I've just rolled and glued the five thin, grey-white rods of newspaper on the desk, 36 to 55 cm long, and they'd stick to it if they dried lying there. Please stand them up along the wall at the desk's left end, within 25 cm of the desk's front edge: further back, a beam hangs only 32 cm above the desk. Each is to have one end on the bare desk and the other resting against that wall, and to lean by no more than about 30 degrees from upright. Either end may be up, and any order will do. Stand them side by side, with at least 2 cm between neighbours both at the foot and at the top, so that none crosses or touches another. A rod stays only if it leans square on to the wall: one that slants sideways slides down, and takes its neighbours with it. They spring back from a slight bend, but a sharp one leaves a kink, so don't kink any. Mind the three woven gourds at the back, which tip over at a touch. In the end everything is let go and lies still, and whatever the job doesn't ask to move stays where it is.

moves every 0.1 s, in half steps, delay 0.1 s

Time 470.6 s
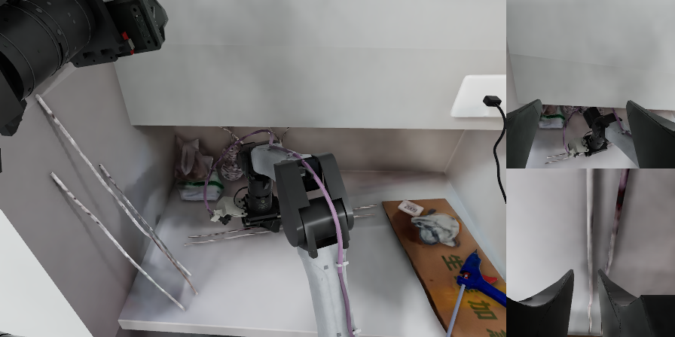C541 R513675392500600499478501598024 L462529352514495599597479485087

R499532498
R499528503
R497520503500498500495
R498516501500498500495
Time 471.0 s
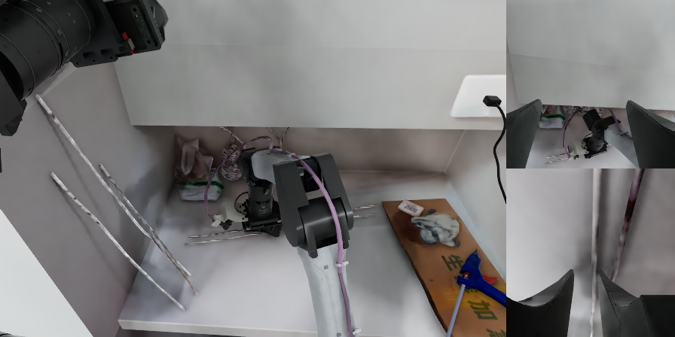C541 R513679391500600498478502598023 L462529352514495599597479485087

R499510503500498500494
R498508501500498500494
R498508501500498500494
R498508501498498501495
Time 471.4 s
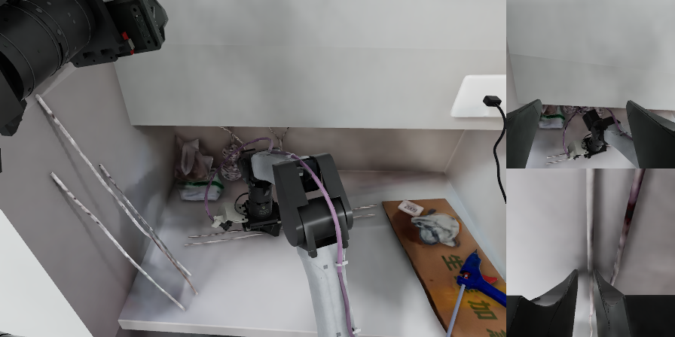C541 R513679391500600499478501598014 L462529352514495599597479485087

R499508498498498501495
R499508498498498501495
R499508496498500501495
R498508494496500501495
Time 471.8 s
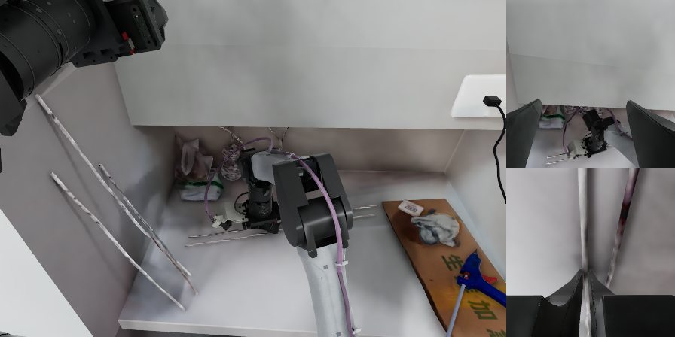C541 R513679392500600500477500597005 L462529352514495599597479485087

R500508494
R500508494
R500508494
R500508494496500501507
R500492494
R500474494
R489458478503504503500
R472444473513508508500
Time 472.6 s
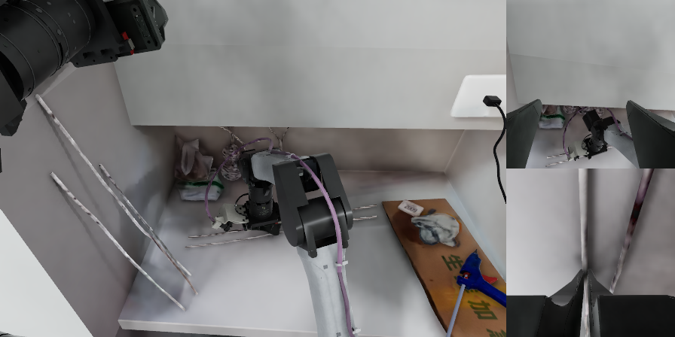C541 R514679390501600497477503597004 L462529352514495599597479485087

R456422455522514516500
R440402446530518522500
R430376451538522532500
R429364456538524538500
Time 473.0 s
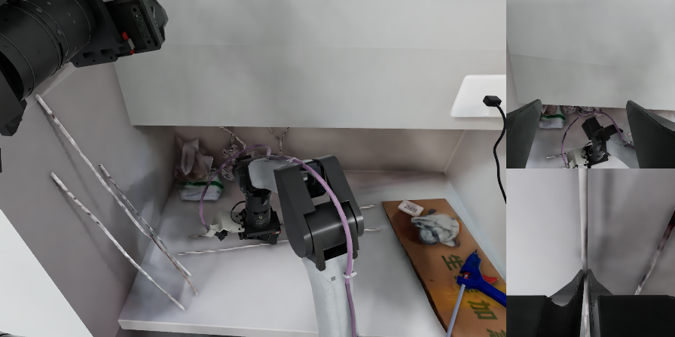C541 R510675380498600501481499598004 L462529352514495599597479485087

R434358465534528546500
R434358471531528549500
R434356477526526555500
R432354478523524558500
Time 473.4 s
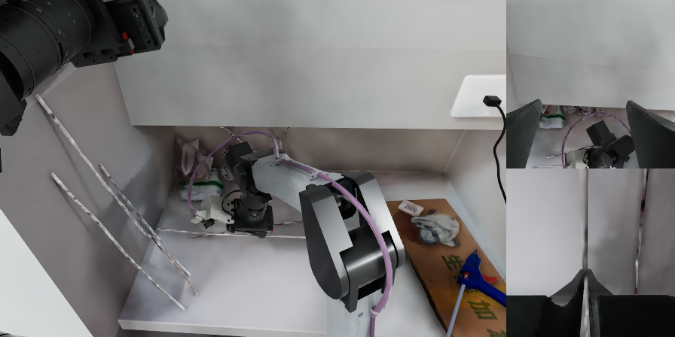C541 R502657373481597517495482598004 L462529352514495599597479485087

R429352481520520561500
R426348484520518561500
R417342489518516563500
R434366496519510551500
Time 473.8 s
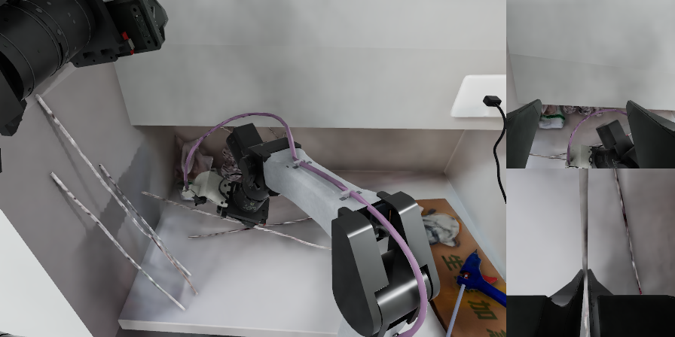C541 R496644370464590524509478597004 L462529352514495599597479485087

R434360496519508553500
R427358496518508555500
R415340496520508563500
R434360492519506551500
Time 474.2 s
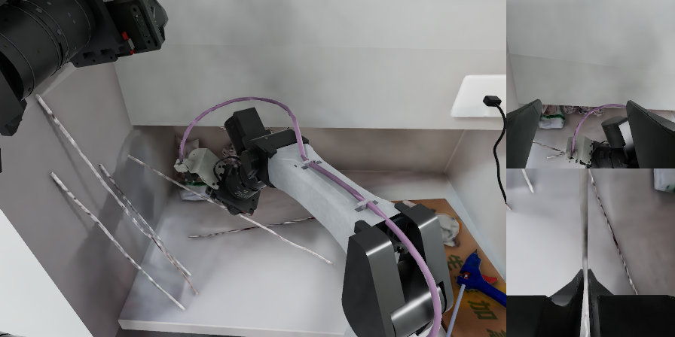C541 R486631371446578532522477595004 L462529352514495599597479485087

R433364488514504550500
R424362491515506554500
R412358493516506562500
R412360488514506563500
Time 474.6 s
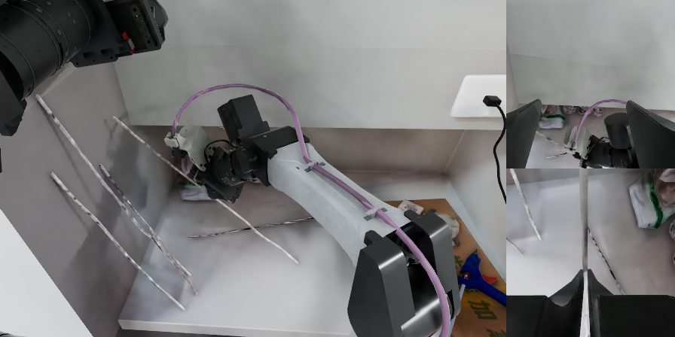C541 R475620373432562538530477592004 L462529352514495599597479485087

R419378482509504560500
R426402478503504554500
R453432473497502537500
R458446476497502530500
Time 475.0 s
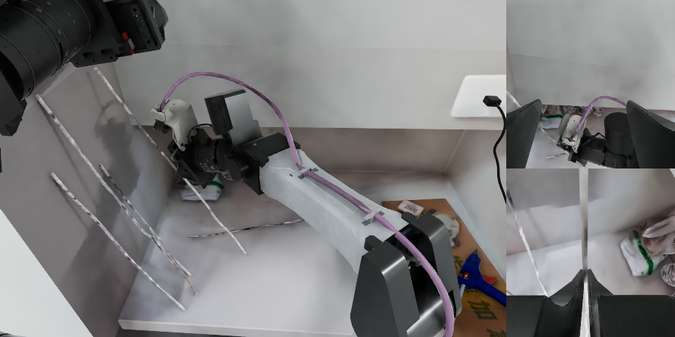C541 R461608375419540543539481590004 L462529352514495599597479485087

R457450484503502528500
R464456486504500524500
R475474487501502516500
R479484492501502510500
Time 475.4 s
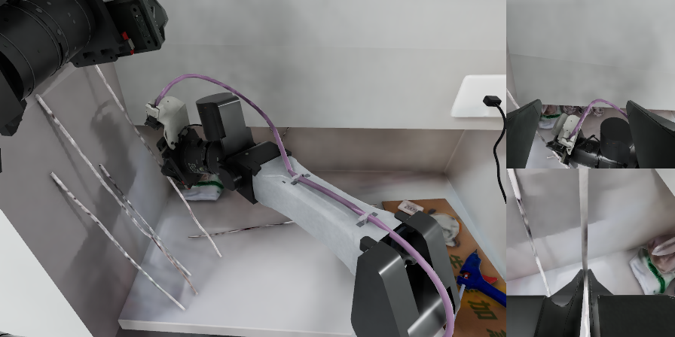C541 R455605374415531543540485590004 L462529352514495599597479485087

R479486492501502508500
R482482495502504508500
R486478496504504507500
R489480497504504507500
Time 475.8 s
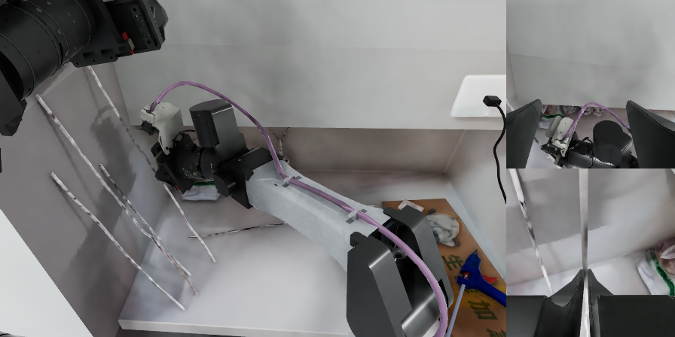C541 R452608373414530542540487591004 L462529352514495599597479485087

R487482500506504506500
R491480499504504505500
R492482496504504505500
R493482498504504505500
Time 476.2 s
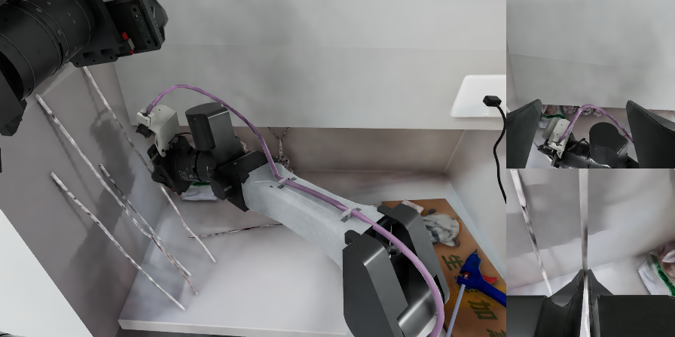C541 R450609373414529542540487591004 L462529352514495599597479485087

R496482499503504503500
R497480499503504503500
R499478498503506503500
R499478498503506503500
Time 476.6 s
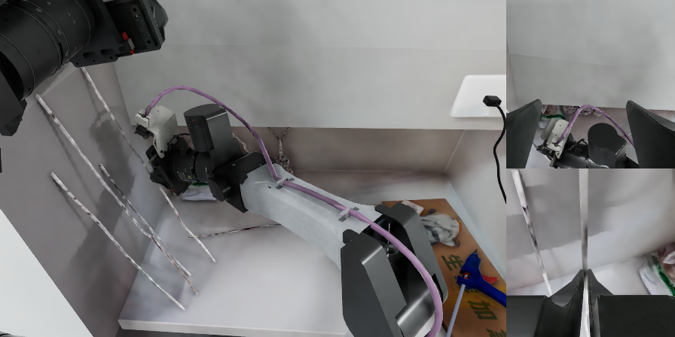C541 R449609373414529542539487591004 L462529352514495599597479485087

R500478500503506503500
R502478499501504504500
R502478499501504504500
R502478499
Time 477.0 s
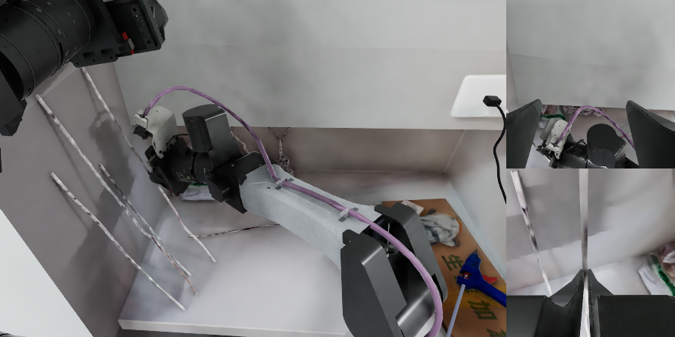C541 R449609373414529542540487591004 L462529352514495599597479485087

R502478499
R502478499
R502478499
R501480497
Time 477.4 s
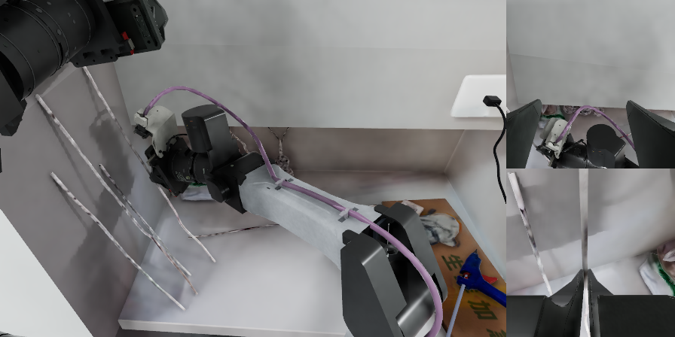C541 R449609373415529544542488590004 L462529352514495599597479485087

R501480497
R501480497505498503500
R499480496505498503500
R499482498505498503500
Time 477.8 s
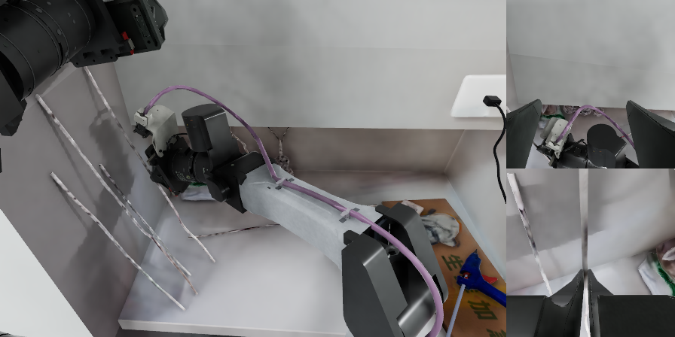C541 R449609373415529544542488590004 L462529352514495599597479485087

R499488498
R499494498
hold
hold
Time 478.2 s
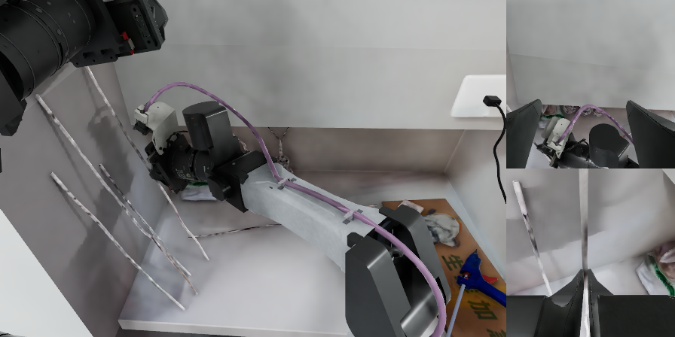C541 R450607373415528544542487590004 L462529352514495599597479485087

hold
hold
hold
hold
hold
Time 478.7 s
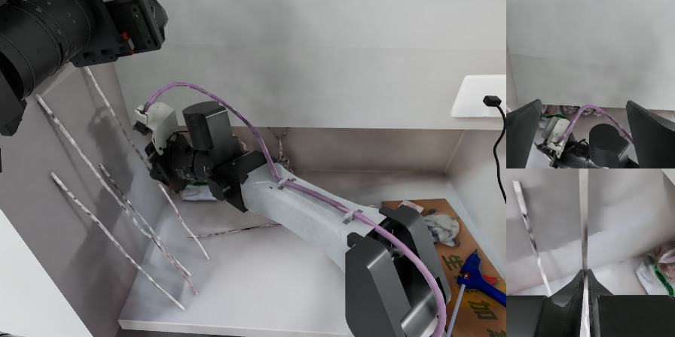C541 R450607373415528544542486590004 L462529352514495599597479485087

hold
R498500501501500502514
R498500501501500502512
R499502498498500501507
R501506497
R501506497
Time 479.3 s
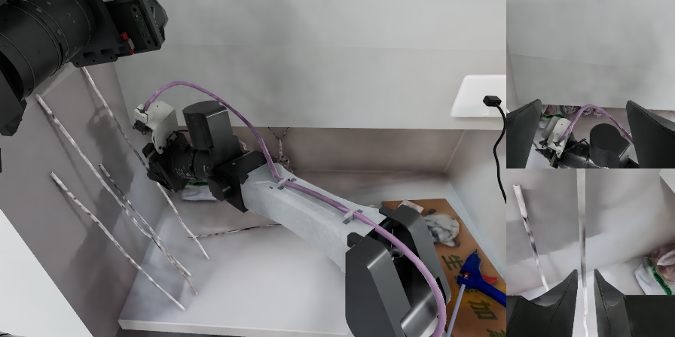C541 R449606373414526545542485590016 L462529352514495599597479485087

R499506498
R514502491
R527498485
R544516480497498490500
R557542482494496483500
